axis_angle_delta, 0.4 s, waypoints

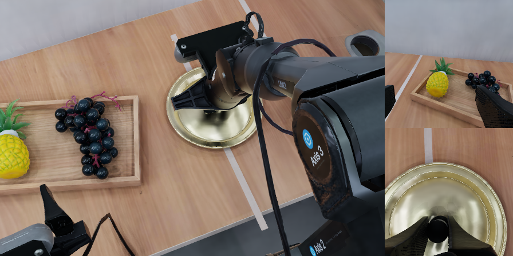R 315 -158 32, 39 -1 -92, -2 -100 0, 23. L 180 166 153, 96 7 -28, 9 -99 6, 92. Camera -30 8 654, 43 -16 -89, -34 -94 0

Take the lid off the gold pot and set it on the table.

right position: -0.1 0.2 -0.1; rotation: -0.21 0.81 -0.54 0.4; gripper: 4.6
left position: 0.0 0.0 0.0
